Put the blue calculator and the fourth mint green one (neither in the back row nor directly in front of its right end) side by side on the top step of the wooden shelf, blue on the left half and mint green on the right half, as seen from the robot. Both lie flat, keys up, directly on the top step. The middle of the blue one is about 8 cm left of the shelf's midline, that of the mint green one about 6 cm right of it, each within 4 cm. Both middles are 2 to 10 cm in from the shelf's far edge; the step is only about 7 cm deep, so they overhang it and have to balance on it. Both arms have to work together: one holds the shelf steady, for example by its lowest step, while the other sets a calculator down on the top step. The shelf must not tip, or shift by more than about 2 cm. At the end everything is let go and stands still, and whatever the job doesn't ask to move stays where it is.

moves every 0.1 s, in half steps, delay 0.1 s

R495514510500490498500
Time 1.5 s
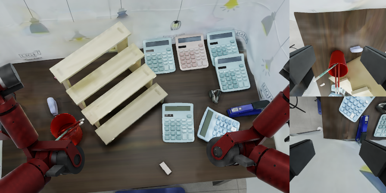C569 R614744317502600493485507599078e571720295 L396754323499600499492501600078e430729289

R493528518502478496500
R494518508500486498500e497516488 Le500500500
R485538525502470496500
R477568551506444492500
R457580556502430494500
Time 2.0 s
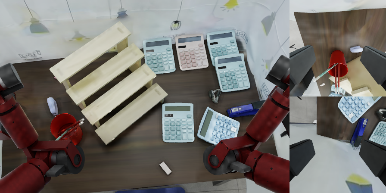C569 R611752324508600498461505592078e569724290 L396754323499600499492501600078e430729289

R446582559502424494500e511560455
R433570554502422500500e522558467
R427560548500420502500
R415552541500420504500
R410550535498422504500
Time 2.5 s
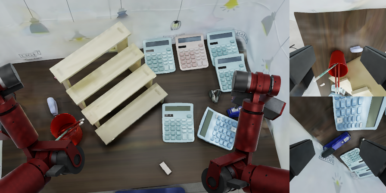C569 R593771340506600508408502540078e571736281 L396754323499600499492501600078e430729289

R408550529500422502500e534534494
R407548521502422502500e544538499
R429544514500436498500
R439534510500450498500
R462520506502470500500
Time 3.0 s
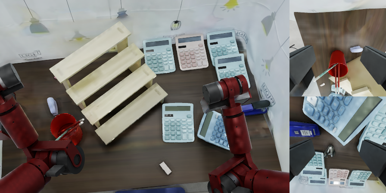C569 R569783346497600510404500472078e576742279 L396754323499600499492501600078e430729289

R484510501500486500500e531514510
R494504500500494500500e531512512
R508500502
hold
hold
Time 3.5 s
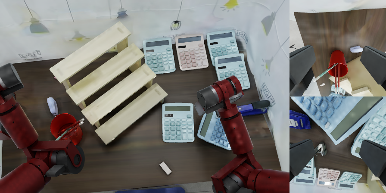C569 R565785347496599510408500462078e580744280 L396754323499600499492501600078e430729289

hold
R500510502 L506500502502502498485
R498520502 L514498505502502498485
R498536500 L543494511506506492495
R500550502e530518498 L571492518513512487500
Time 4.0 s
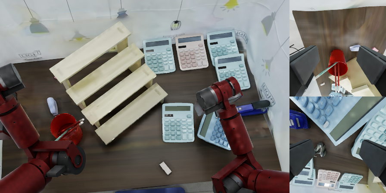C569 R565788347496599510408500462078e581744280 L399753324500600501494499600064e433728288

R502554500e534518498 L601488526517518483500
R506552500 L623486529519520479500
R502528498e508506496 L573492516511512487500e543490484
R502506498e504502500 L518498501e502504496
R500510498 L557490511511510489500
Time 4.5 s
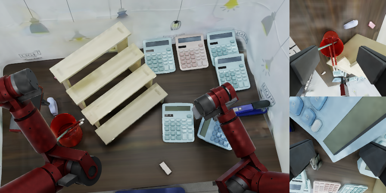C569 R565799347496599510408500462078e586748279 L420751329514598513506486599064e445725284

R500508498e504504498 L555492513511508491500e521502487
Re504502500 L518498501e494512496
Re502500500 Le484514501
R502510498 L555490513511510491500
R502510498e504504498 L555492513511510491500e517502487
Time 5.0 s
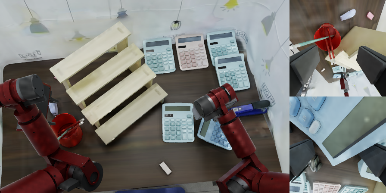C569 R565800347496599510408500462078e587748278 L429749331521596518510480597064e445727283

Re502500500 L518498499e492512498
Re500500502 Le482514503
Re500500502 Le482512503
R501500490 L555490511509510490500
R501500490e502504494 L555490511509510490500e515502489
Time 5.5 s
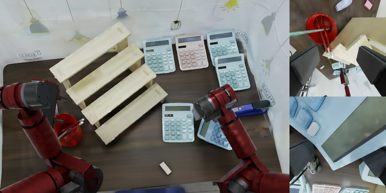C569 R565801347496599510408500462078e587749278 L436748333526594521513475596064e446729281

R500502496e502502500 L520496499e488514499
Re500500502 Le478516503
R503500490 L556490509511508491500
R503500490e502504494 L556490509511508491500e509508488
R500502470496494500500 L572494502509514486500
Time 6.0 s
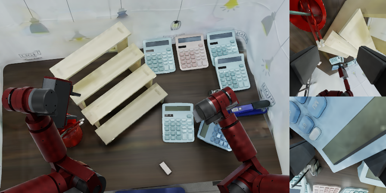C569 R566801345496599510407500462078e588750276 L447745335533591526517468593064e448731279

R500500474496494498500e503508486 L552498503509512490500e497518488
R498502466498496498500 L570498500511516489500e495524482
R502500474e503512480 L552500503508512492500e493520488
R497504454496488500500 L559528489509520490500
R494502426496480498500 L589550485519532485500
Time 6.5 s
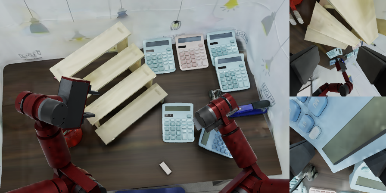C569 R566801338497600508409500459078e588752272 L461744336544585529523458588064e448734276

R493504421496480498500 L592580467519538483500e464578424
R494504428494480498500 L587598457517540485500e436586422
R495500450496484500500 L583600451517540491500
R494498472498490500500 L589592447519540491500
R494484492 L603570448518534493500
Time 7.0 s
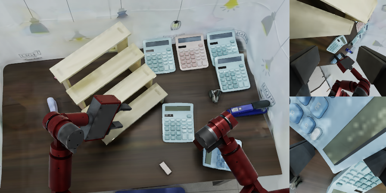C569 R564801320498600503418500443078e589757261 L488765331566570527544434561064e441752256

R494470506 L611554446518530495500e472526456
R495448520502504502500 L621536447522528493500e476520471
R498432528504508504500 L623530445522524497500
R503424552506518508500 L628526443520524497500
R508418573507528510500e488464569 L629522445522526495500e512498495
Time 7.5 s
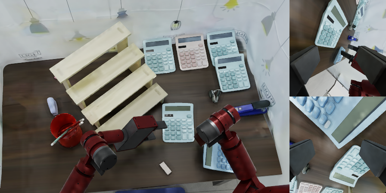C569 R563791322497600503417500444078e586754265 L516775322575561526552422534064e438756246

R513414593509536513500e493456580 L629522445522524495500e514494501
R518416607511540513500 L626526443522524497500
R516414607511542515500 L613522447518522497500
R516414607511542515500 L599518452516520497500
R516414607511542515500e512434575 L568514464510514499500
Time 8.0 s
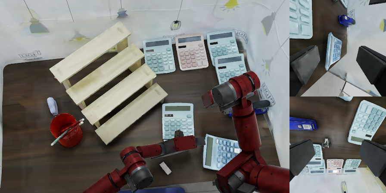C569 R568767349487598515402491480078e583740286 L552780310583551523553415499064e445753246

R518414605509540515500e520432573 L542510472504508498500
R522416605509540513500 L521506481
R518418601511540513500 L505506486
R514434577509530511500 L501504488
R511450557506522508500 L501504486
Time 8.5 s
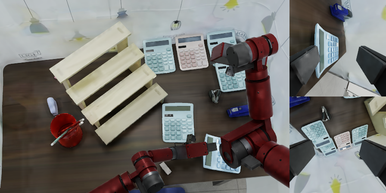C569 R572746376483594530404478516078e585722303 L560781307584549522552415491064e449751247

R508472533502512504500 L501506486
R505486512 L501506488
R502496504 L500504492
Re510504503 L500502494
hold
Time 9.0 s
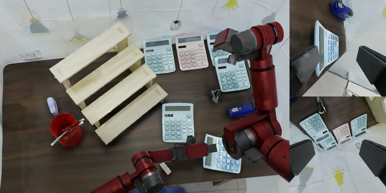C569 R573741382483593532406475523078e587716306 L560782306584550521552415492064e449751247

hold
hold
hold
hold
L500510500
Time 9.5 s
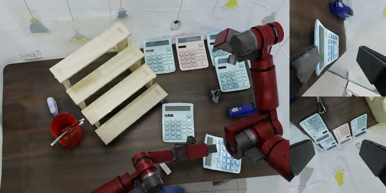C569 R573741382483593532406475523078e588717307 L560782306584550521552415493064e449751247

L500520500
L500536502
L504546502
L506544500
Re498502498 L504520500e502496508
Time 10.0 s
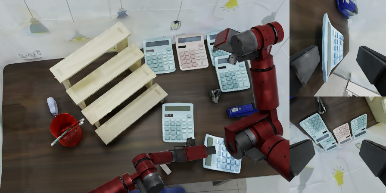C569 R573741382483593532406475523078e588717307 L561790306584549521552415493064e448751248

L506518500
Re500502500 L506516502e501496512
L510508503
Re500502498 L508504500e501496512
L510502501
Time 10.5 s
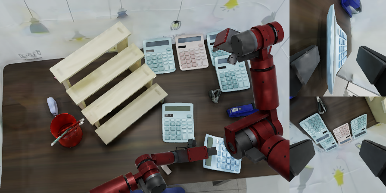C569 R573741382483593532406475523078e588717307 L563794306584549521552415493064e449750251

Re498502498 L506504500e501496510
Re498502498 Le493500514
L506502502
Re500502500 L506502502e504494508
L510498501
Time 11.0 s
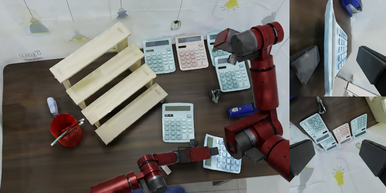C569 R573741382483593532406475523078e588717307 L564795306584550521552415493064e449749254

Re500502500 L508500500500500500460e504494508
L506500500500500500460
Re500502500 L502500502500500502460e500498504
L504498502500500500472
L504498500500500500485
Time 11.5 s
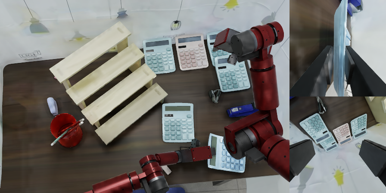C569 R573741382483593532406475523078e588717307 L566795306584550521552415493016e450748255

L502500500500500500485
L500498500500500498485
hold
hold
hold
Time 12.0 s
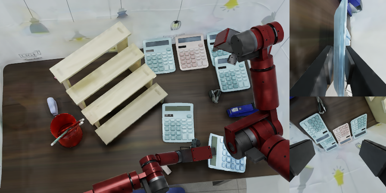C569 R573741382483593532406475523078e588717307 L566795306584550520552415493016e450748255

L500498500
L500496500
L496484502
L492472502
L490470501e501508478
L490468501e503506476
L496476500
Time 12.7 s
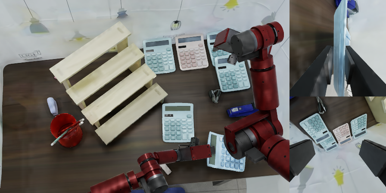C569 R573741382483593532406475523078e588717307 L564789307584550520552415493016e449749253

L498490500
L498496500
hold
hold
hold
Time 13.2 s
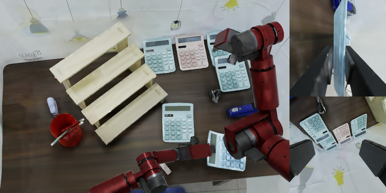C569 R573741382483593532406475523078e588717307 L564787307584550521552415493016e449750251

R500500500500500500494 L489492511500492500504
R500500500500500500494 L481482521500486498500
R500500500500500500488 L464466538496474494500
R500500500500500500488e502502500 L472476528498480496500e500508474
R500500500500500500488 L470472530498478496500
R500500500500500500488e502502500 L474478527498484498500e499504484
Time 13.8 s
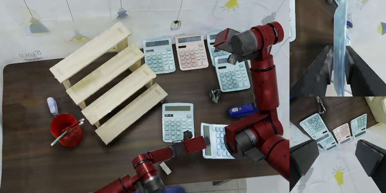C569 R573741382483593532406475523061e588717307 L557780314581548534550413502016e449752245

R500500500500500500488 L460466536496476494500
R500500500500500500488e502502500 L464472534500478496500e499504482
R498500500500500500489e502502500 L494496504498494498500e488506505
R500500500500500500494 L464474532498480498500
Re500502500 L464472532500480498500e503500486
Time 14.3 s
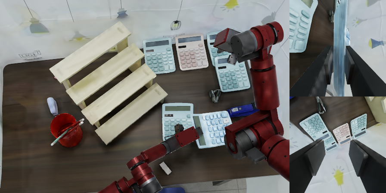C569 R573741382483593532406475523041e588717307 L551775320577546545546412511016e449753241

L456464533498474494500
Re502502500 L462472530500478498500e503500488
Re502502500 L494494504e487506513
L462474530500480498500
Re500502500 L460474532500480496500e502500494
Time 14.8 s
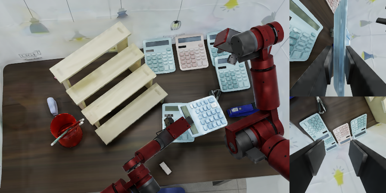C569 R573741382483593532406475523041e589717307 L540767329566544560541411521016e449753238

Re500502500 L492492506e487506513
L460472528502480500500
Re502502500 L460474528502480500500e500500500
Re502502500 L492494504e485506515
Re500502498 Le481508521
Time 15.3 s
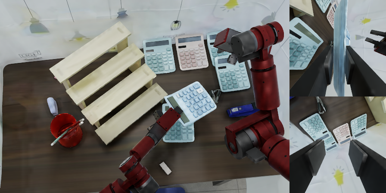C569 R573741382483593532406475523041e589717307 L532761335558543569535410526016e448753238

Re500502498 Le481506523
Re500502500 Le481506523
Re500502500 Le483504523
L460474528504480500500
Re500502500 L460474528504480500500e498500508
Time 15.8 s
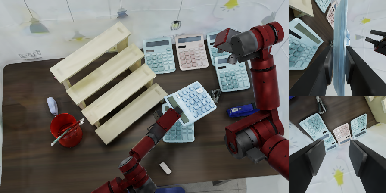C569 R573741382483593532406475523041e589717307 L530760336555543572535410526016e445755243

R484506495502504506500 L450464527504478500500
R484506495502504506500e491514489 L457470524504482502500e493500514
R481510491502504506500 L450464527506478500500
R484506493504504504500e493516490 L459470524506480500500e491500519
R453522481505510516500 L451462523506476498500
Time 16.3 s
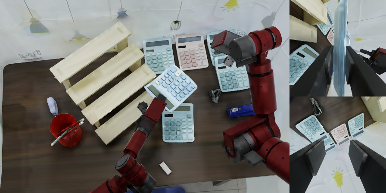C569 R570742381480592534408471526041e587719305 L517753344539541582532410529016e446754243

R461518486505510514500e478532471 L457468520506482500500e493500520
R447526477505510518500 L451460523506478500500
R409542473510520531500 L412438537512464503500
R384560463510522535500 L404430536514460501500
R380564463510518533500e475574406 L402434530512458501500
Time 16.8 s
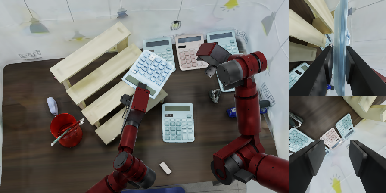C569 R556748378469584545419452534041e578730293 L500743350517536591528409531016e448752246

R380568465508516531500e497568414 L402436528510456501500
R439546478503508514500e507538454 L447460517506476498500e504488528
R487518487e518516497 L494482506504496496500e493498518
Re514506507 L502488502e485504521
Re504502502 L504490500e476504529
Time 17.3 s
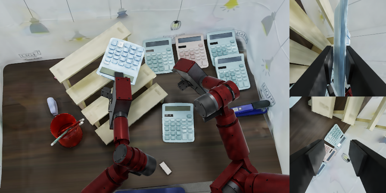C569 R534759372459574554435435539041e576744277 L482733356491533594521408534016e451749250

Re500500502 L504488502506500498500e474504531
R449522487505508516500 L449482511502474496500
R449522487505506516500e494520462 L447488509500474496500e498488534
R487518485e506508492 L492492504502494496500e480498535
R451524485503508516500 L449488509500474498500
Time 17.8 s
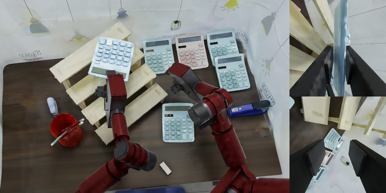C569 R528762370456569557440430539041e576746272 L476731357481533593515408536016e449748256

R449522485503508516500e506520468 L449488509498474498500e504484528
R485516485e518512497 L490490503502494498500e488494527
Re510504503 L498494502e476500529
Re502502500 L498494502e476498531
L498494502
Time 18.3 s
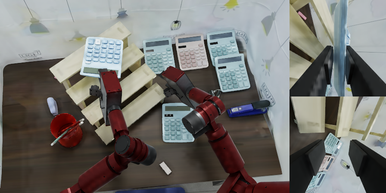C569 R522765368453565559447425540040e577748269 L469730358472534590511408539016e448746260

L498494502
hold
hold
hold
hold
